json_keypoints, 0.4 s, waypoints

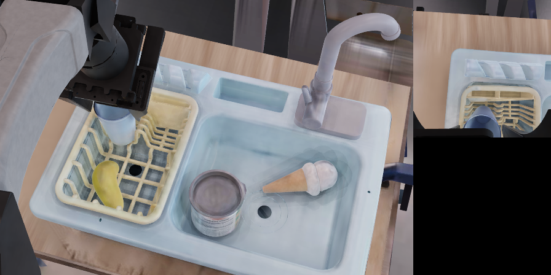R 413 54 117, 39 3 -92, 7 -100 0, 61. Camera 35 -179 748, 50 15 -85, 29 -96 0
{"arm": {"points": [365.5, 50.5, 226.8, 410.0, 94.5, 116.8, 415.6, 14.0, 116.4]}}

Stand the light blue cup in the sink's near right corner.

{"arm": {"points": [366.6, 49.5, 224.6, 412.2, 83.9, 114.7, 416.5, 22.9, 114.4]}}
